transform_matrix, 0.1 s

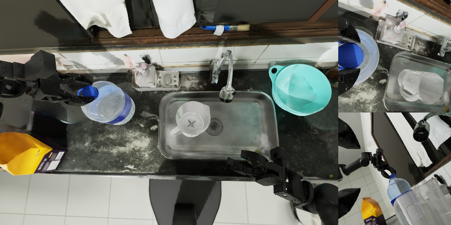R 268 -177 303, 42 87 24, -34 40 -85, 70. L 481 319 397, 12 -45 -88, -97 -22 -2, 46. Camera 298 -2 944, 20 8 -98, 1 -100 -8
right matrix: 0.838 -0.344 0.423 0.268 -0.278 0.397 0.875 -0.177 -0.469 -0.851 0.238 0.303; gripper: 0.070
left matrix: 0.188 -0.974 0.125 0.481 -0.863 -0.224 -0.452 0.319 0.469 -0.023 -0.883 0.397; gripper: 0.046

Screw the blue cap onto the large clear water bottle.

right matrix: 0.839 -0.344 0.422 0.268 -0.277 0.397 0.875 -0.177 -0.468 -0.851 0.238 0.303
left matrix: 0.188 -0.974 0.124 0.481 -0.863 -0.224 -0.453 0.319 0.469 -0.022 -0.883 0.397; gripper: 0.008
